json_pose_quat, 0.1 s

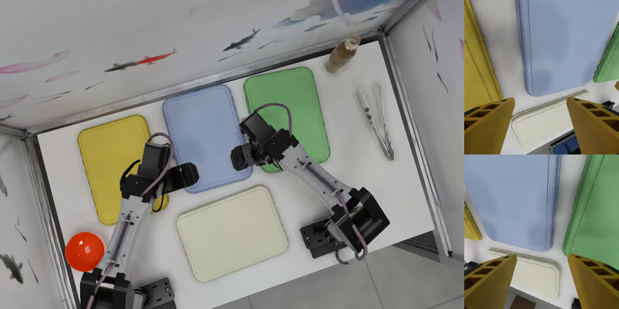R 283 -141 81, 1 31 -95, -6 -95 -31, 74. L 296 69 82, -2 -35 -94, -3 -94 35, 74. Camera 230 -65 1212, 7 -3 -100, -34 -94 0
{"right": {"position": [0.283, -0.141, 0.081], "rotation": [0.155, -0.987, 0.029, 0.000], "gripper": 0.074}, "left": {"position": [0.296, 0.069, 0.082], "rotation": [0.175, 0.984, -0.019, -0.008], "gripper": 0.074}}

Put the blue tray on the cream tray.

{"right": {"position": [0.320, -0.130, 0.082], "rotation": [0.172, -0.985, 0.025, -0.001], "gripper": 0.073}, "left": {"position": [0.331, 0.068, 0.080], "rotation": [0.169, 0.985, -0.022, -0.011], "gripper": 0.073}}
